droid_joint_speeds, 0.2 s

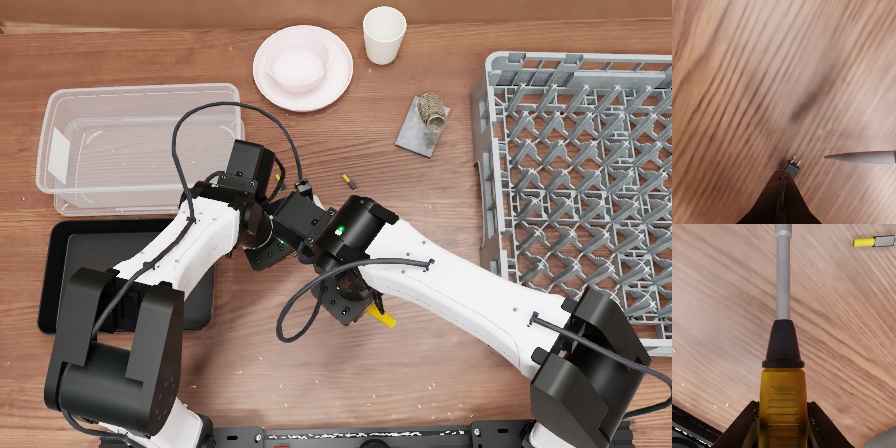R joints 53 105 85 -74 0 9, 203 13 128, -3 -4 -100, 69 -72 1, 19. L joints -16 101 57 -35 9 48, 316 133 43, 13 -22 -97, -90 -43 -3, 0. Camera 33 42 910, 34 0 -94, -2 -100 0

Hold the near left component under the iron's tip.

[0.01, 0.08, -0.02, 0.08, 0.00, -0.01, 1.00, 0.04, 0.07, -0.08, 0.15, 0.01, 0.05, 1.00]
